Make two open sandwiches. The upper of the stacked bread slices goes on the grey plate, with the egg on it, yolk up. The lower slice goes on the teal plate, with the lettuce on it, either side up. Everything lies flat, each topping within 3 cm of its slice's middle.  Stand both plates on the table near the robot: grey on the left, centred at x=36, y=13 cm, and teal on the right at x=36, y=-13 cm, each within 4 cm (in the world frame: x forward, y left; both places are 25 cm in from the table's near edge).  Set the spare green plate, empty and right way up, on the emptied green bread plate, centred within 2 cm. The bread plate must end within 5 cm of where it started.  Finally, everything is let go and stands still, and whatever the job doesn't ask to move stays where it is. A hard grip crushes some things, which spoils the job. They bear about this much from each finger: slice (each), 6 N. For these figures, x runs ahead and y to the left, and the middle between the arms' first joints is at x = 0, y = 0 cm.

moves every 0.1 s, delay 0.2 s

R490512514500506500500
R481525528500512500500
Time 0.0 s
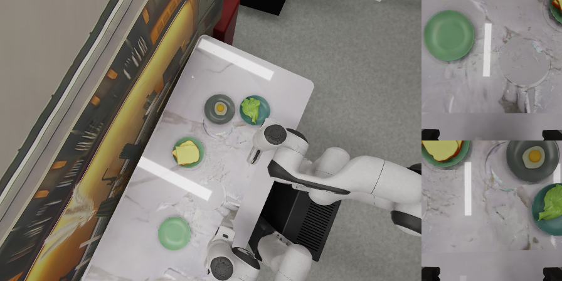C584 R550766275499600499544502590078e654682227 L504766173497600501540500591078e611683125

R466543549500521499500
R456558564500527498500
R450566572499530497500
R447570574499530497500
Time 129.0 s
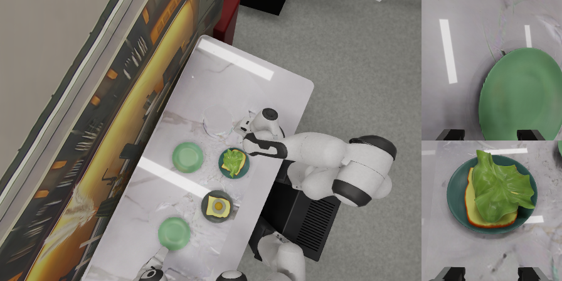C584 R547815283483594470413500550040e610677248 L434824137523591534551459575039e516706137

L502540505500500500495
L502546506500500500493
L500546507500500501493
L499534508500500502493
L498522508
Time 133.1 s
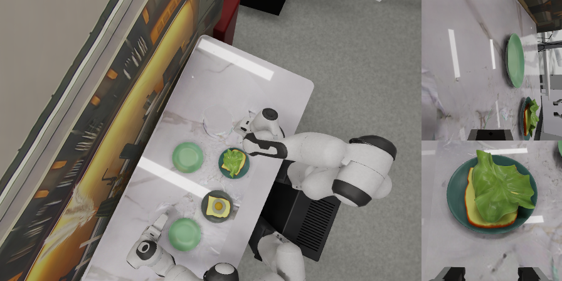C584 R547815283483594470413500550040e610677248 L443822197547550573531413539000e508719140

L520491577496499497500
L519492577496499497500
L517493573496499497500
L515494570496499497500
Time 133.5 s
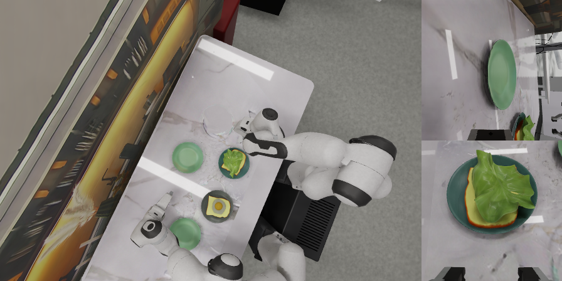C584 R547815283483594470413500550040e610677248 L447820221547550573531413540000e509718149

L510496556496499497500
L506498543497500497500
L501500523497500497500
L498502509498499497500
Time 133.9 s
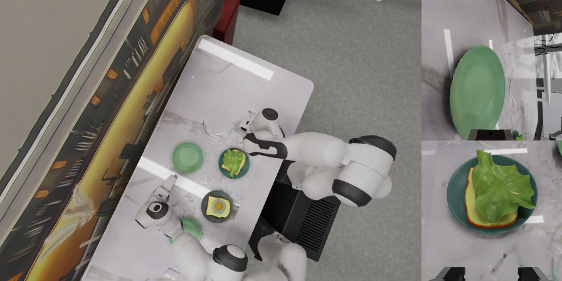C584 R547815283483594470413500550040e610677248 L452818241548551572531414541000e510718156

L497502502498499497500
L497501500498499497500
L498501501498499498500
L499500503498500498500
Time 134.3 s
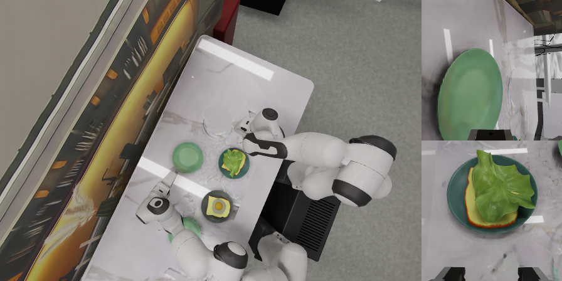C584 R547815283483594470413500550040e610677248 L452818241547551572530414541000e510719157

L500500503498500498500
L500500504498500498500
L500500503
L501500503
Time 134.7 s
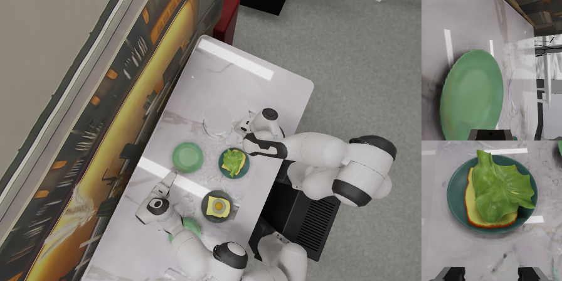C584 R547815283483594470413500550040e610677248 L451818241547551572530414542000e510719157

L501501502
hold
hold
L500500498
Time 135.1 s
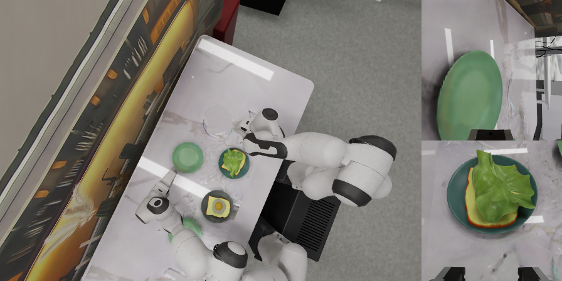C584 R547815283483594470413500550040e610677248 L451818243547551572528414543000e510720158

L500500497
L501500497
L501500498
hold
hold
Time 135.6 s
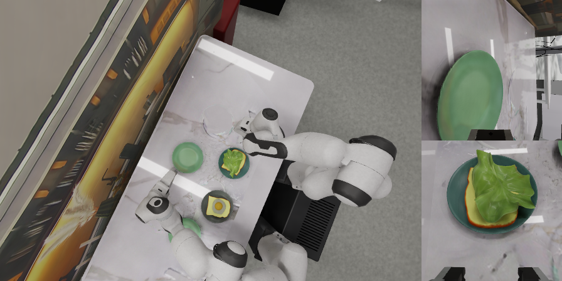C584 R547815283483594470413500550040e610677248 L451819242548551571529414543000e510720158

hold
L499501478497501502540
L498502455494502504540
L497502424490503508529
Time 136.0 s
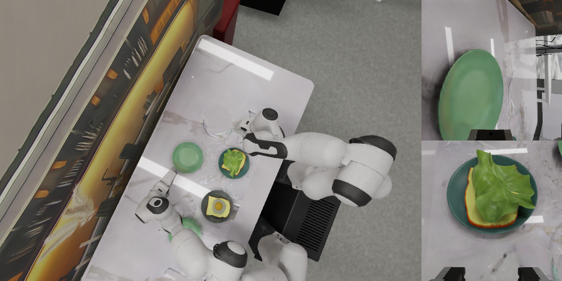C584 R547815283483594470413500550040e610677248 L451819241548552571529415543011e510719157

L498500401488504510507
L501497390488505512500
L505495389489506512500
L509495394489506512500
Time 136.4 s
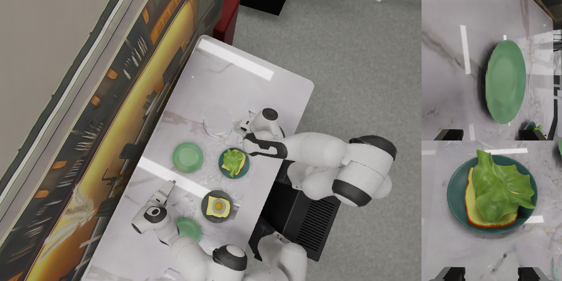C584 R547815283483594470413500550040e610677248 L446822214545566560538425554039e512714152

L511496399489506512500
L511497402489506512500
L509499403489506513500
L508500404489506514500
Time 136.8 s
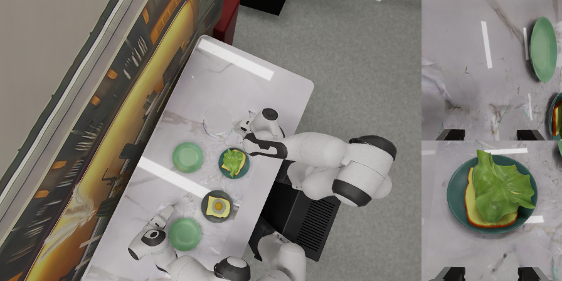C584 R547815283483594470413500550040e610677248 L445823186542576550546435560039e515708145

L507501405489506514500
L507501410490506513500
L507501415490506512500
L508501434493505510500
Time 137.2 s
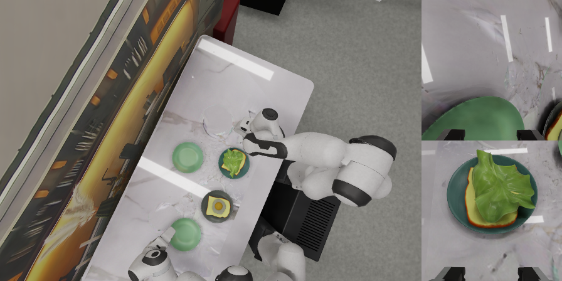C584 R547815283483594470413500550040e610677248 L444824157535586537556449565039e518704140

L508500450495505509500
L509500476498504506500
L509499494500503504500
L510499502501503503500
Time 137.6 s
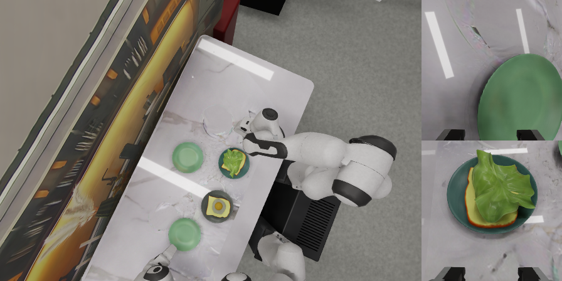C584 R547815283483594470413500550040e610677248 L443824138530591529561458567039e520702136

L509499503501502503500
L509499502501502503500
L509499501501502503500
L509499501501502503500
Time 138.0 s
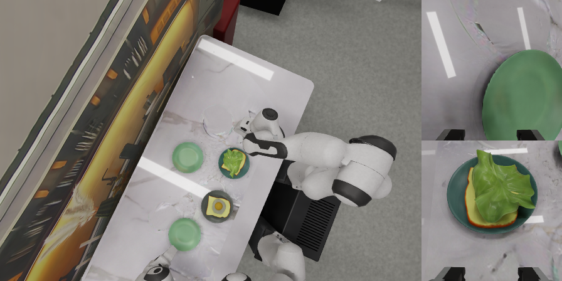C584 R547815283483594470413500550040e610677248 L443824138531591529561458567039e520702136

L509499501501502503500
L509498501501502503500
L507498501
L505498501
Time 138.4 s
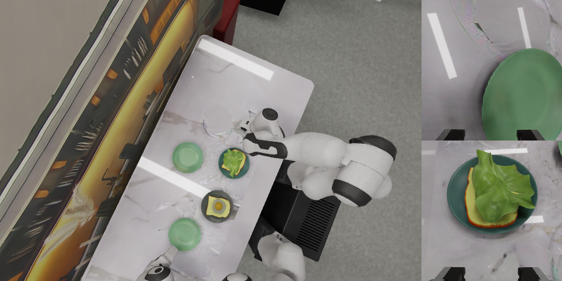C584 R547815283483594470413500550040e610677248 L444824138529591528563459566039e521701136

L502499500
hold
L498501499
L498502500
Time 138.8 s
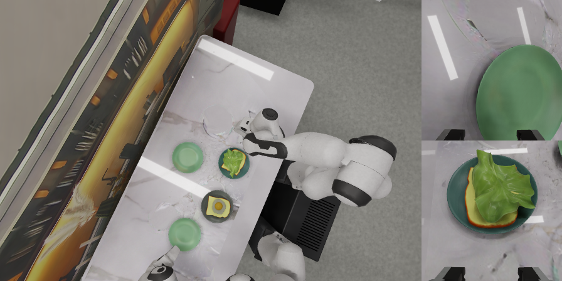C584 R547815283483594470413500550040e610677248 L446823139528592528564460565039e522699136

L498502500
L498502501
L498502501
L498502501
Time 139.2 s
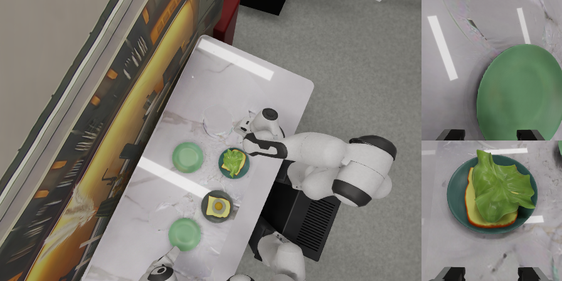C584 R547815283483594470413500550040e610677248 L446823139528592529564460565039e522700136

L498502501
L498502501
L498522502501499499495
L497542504501499499495
L498547505501499499493
L498545506500500499494
L498532506500500500493
L497520505
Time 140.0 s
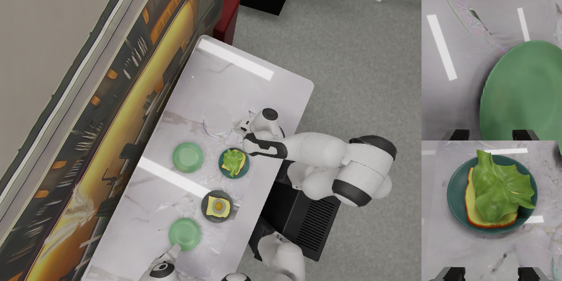C584 R547815283483594470413500550040e610677248 L447834140529591529563459566022e519703136

L497512504
L498509504
L498506502501500501495
L499504501501500500495
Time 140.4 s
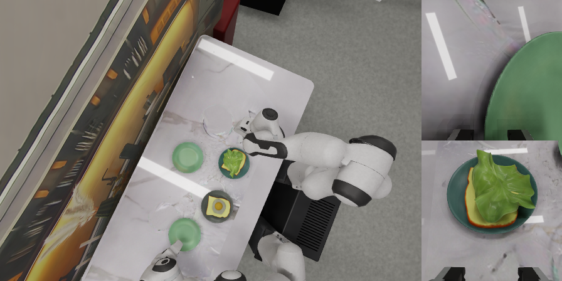C584 R547815283483594470413500550040e610677248 L448840141529591529563459566025e515707136

L499503500501500500493
L498502500
L498502500500500500495
L497503500
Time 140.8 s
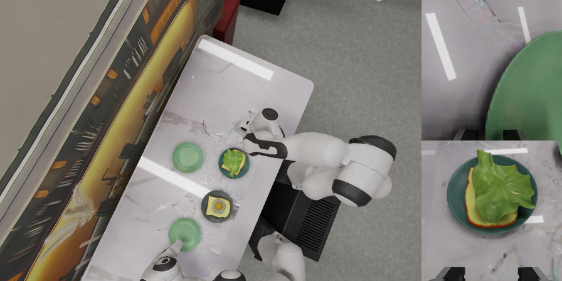C584 R547815283483594470413500550040e610677248 L448841141529591529563459566012e515708136

L497502500500500500495
L497502500500500500495
L497502500500500500495
L498502500500500500495
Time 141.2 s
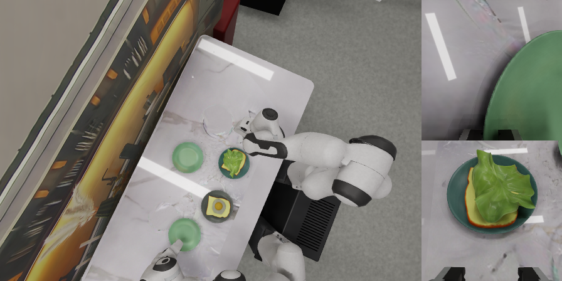C584 R547815283483594470413500550040e610677248 L448841141529591529563459566011e515708136

L498501500501500499495
L499500500503500498506
L500495501508500493500
L501491501512500489500
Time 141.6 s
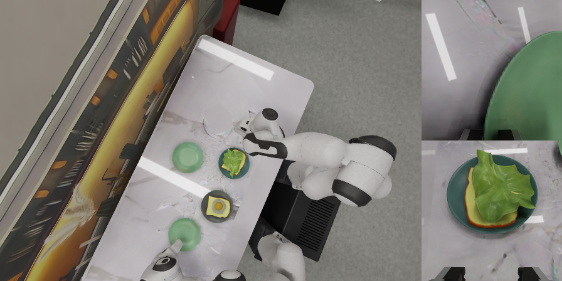C584 R547815283483594470413500550040e610677248 L448840141529591530563459566010e515708136

L501487501514500486500
L500485501515500486500
L500483502516501485506
L500481502517501484500
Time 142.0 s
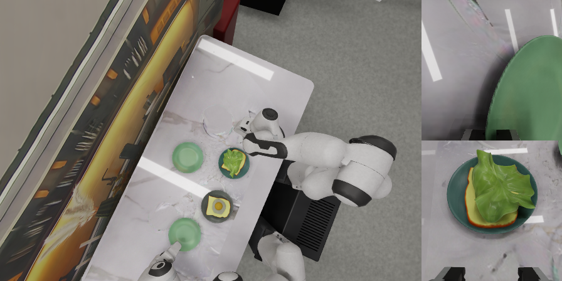C584 R547815283483594470413500550040e610677248 L448838142539583540557444560007e513711132

L500478503518501483500
L499477502518500483506
L499473502518500483500
L499470502517501483500
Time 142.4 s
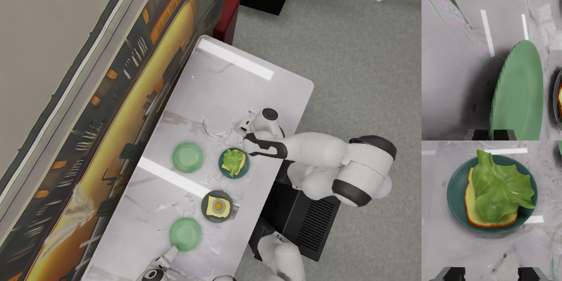C584 R547815283483594470413500550040e610677248 L449832143552566555546425547003e510716127

L498468501513501486500
L497468500508501490500
L497479500503500494500
L499488501499500497500
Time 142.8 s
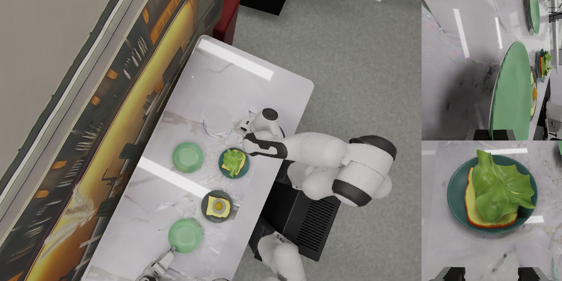C584 R547815283483594470413500550040e610677248 L449826143558553562538415536003e509720123

L501493501498500497500
L502494501498500497500
L502494501498500497500
L502494501498500497500
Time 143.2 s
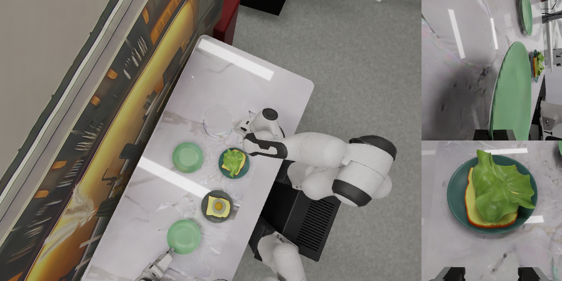C584 R547815283483594470413500550040e610677248 L449824143559552562538414535003e508721123

L501493501498500497500
L501493501498500497500
L501493500498500497500
L502494499
L502495499
L502496498
L502498498
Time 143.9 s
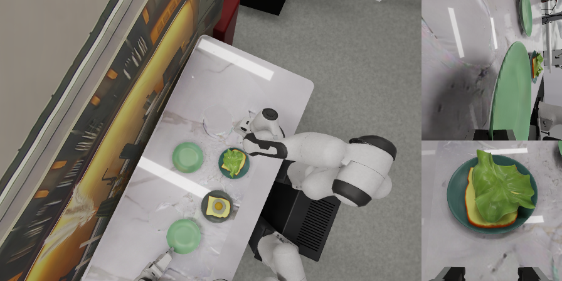C584 R547815283483594470413500550040e610677248 L448823143559551562535414536003e508721123

L502498498
L502499498
L502499499
hold
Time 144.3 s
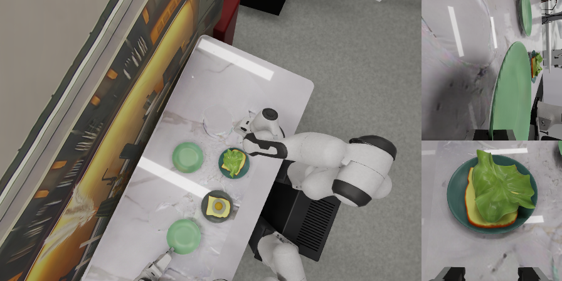C584 R547815283483594470413500550040e610677248 L449823143560551562535414537003e508721123

hold
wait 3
L501499519
L501498539
L500498566
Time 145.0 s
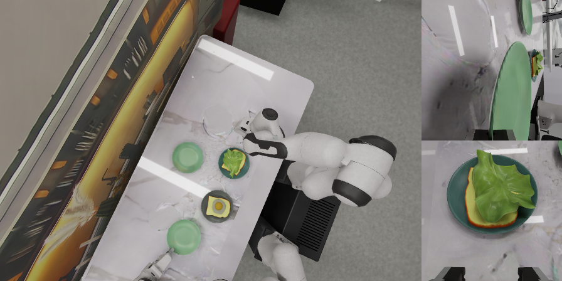C584 R547815283483594470413500550040e610677248 L449822145561551561535414536003e508720124

L499498586
L498498595
L499498595499497501500
L499498590499496501500
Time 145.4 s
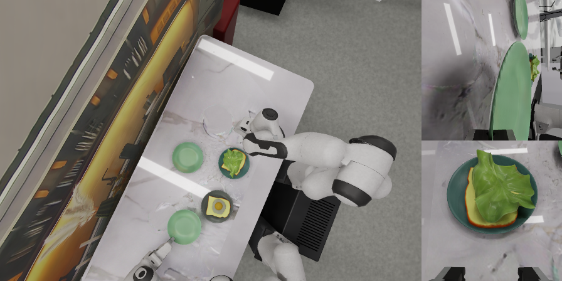C584 R547815283483594470413500550040e610677248 L449821164562550560535413535003e508719129

L498499585500496501500
L497499582500495501500
L496499582500495501500
L495500583500496501500
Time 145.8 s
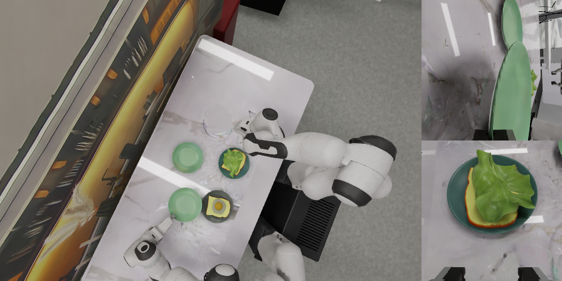C584 R547815283483594470413500550040e610677248 L450819194562551559536414536003e508718140

L493501584501496501500
L491503586501496501500
L489505587501496500500
L488507583502496500500
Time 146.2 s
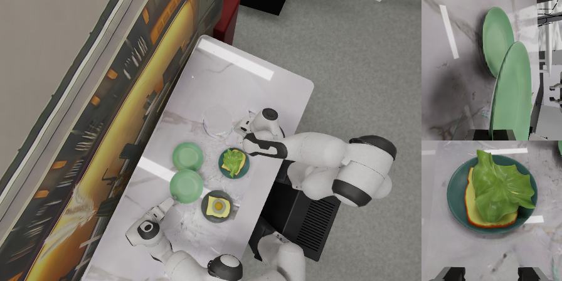C584 R547815283483594470413500550040e610677248 L451817215562552559537415537003e508719148

L487508580502496500500
L486509565502496500500
L485509552502495499500
L485509531502495499500
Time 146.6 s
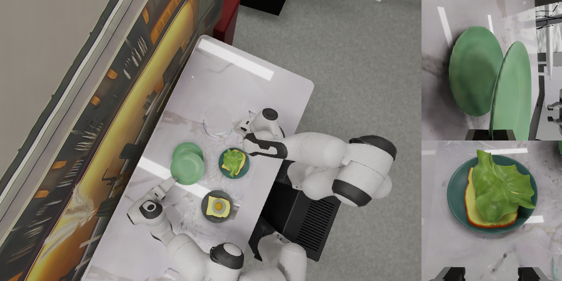C584 R547815283483594470413500550040e610677248 L452816238562553558537415537003e508724156

L485509515503495499500
L486509507503496500500
L488508506503496500500
L490507507503496500500
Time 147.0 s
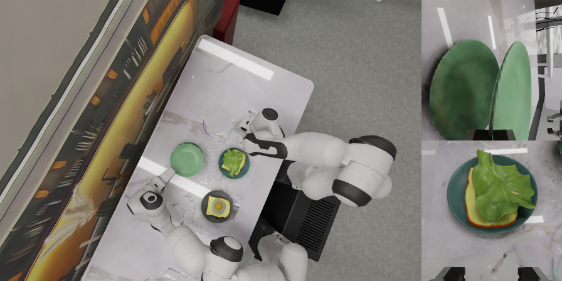C584 R547815283483594470413500550040e610677248 L451817243561553559537415538003e507727160

L491507507503497499500
L491507508503497499500
L492507508503497499500
L493506507502497500500
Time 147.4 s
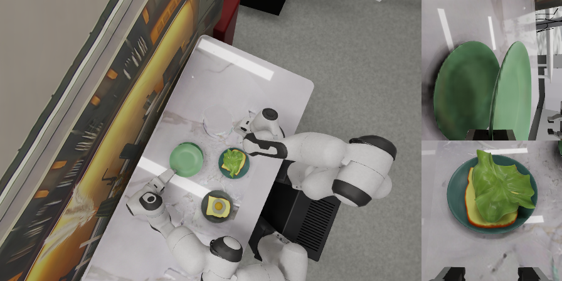C584 R547815283483594470413500550040e610677248 L450817243561553559537415538003e507728160

L495505505
L497503504
L499501503
hold
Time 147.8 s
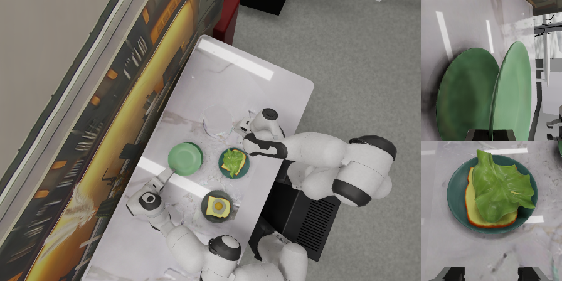C584 R547815283483594470413500550040e610677248 L448818245560551562535414537003e506730160

hold
hold
L500499497
L500499497
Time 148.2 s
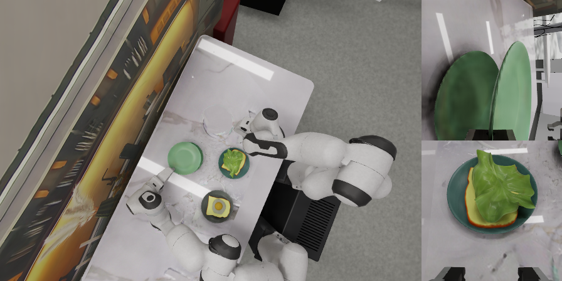C584 R547815283483594470413500550040e610677248 L448818246560551562535414537003e506731161

L501499498
L501499499
L502498499
L502498499
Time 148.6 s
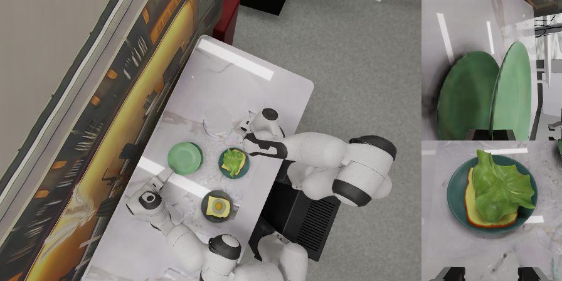C584 R547815283483594470413500550040e610677247 L448819245559551562535414537003e506731161

R500492500500500500538 L509515506497501503500
R500484500500500500538 L516531513493500506500
R500475500500500500525 L516537513490501509500
R501468499 L515536509488501511500
R502477498 L509529501487502513500
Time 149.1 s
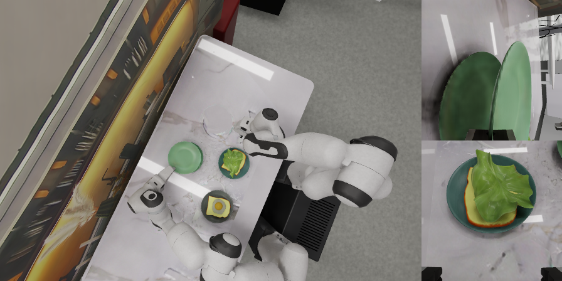C584 R547813283483594471413499550079e611677246 L449824248557556560538417541003e507731163

R504488498 L504522494485502514500
R505496498 L502516490485502513500
R505500498 L502512490485502513500
R503500498 L503507491489501507536
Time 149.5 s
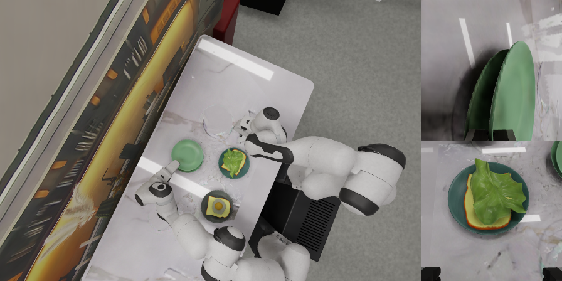C584 R547808283482594472413498550077e615676241 L451832251549569553548428549004e509730169

R502499499 L505503491494501502536
R502499499 L503500490496500499524
L501499488497500499500
L494491481497500499500
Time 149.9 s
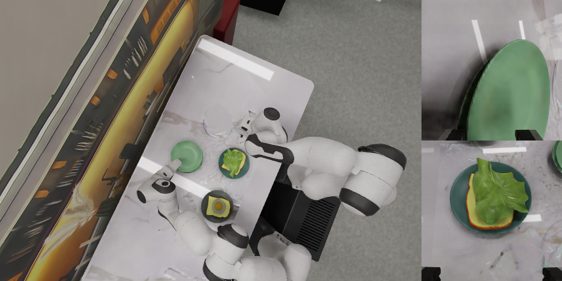C584 R547808283483594471413499550077e615676241 L450832250545574549553433553041e511727171

L488483475497500499500
R499498501 L482470468497501499500
R498498501 L478460464497501498500
R498498501 L478448465497502498539
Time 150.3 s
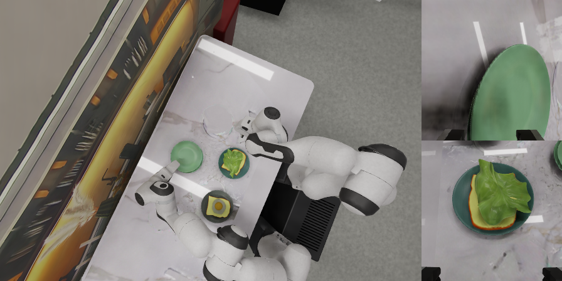C584 R548808283483594470414500550077e615676241 L447829246544575550553434553038e511725169

R498499501 L478441467497501498539
L489445479496501498525
L500451490496501498500
L506477496496501498500
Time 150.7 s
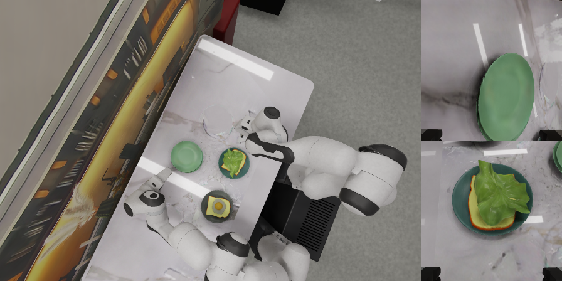C584 R548808283483594470413500550077e615676241 L439812238544574550553433553079e512720164

L509499498496502498500
L509512496496501497500
L508515495496501497500
L506512495496501497500
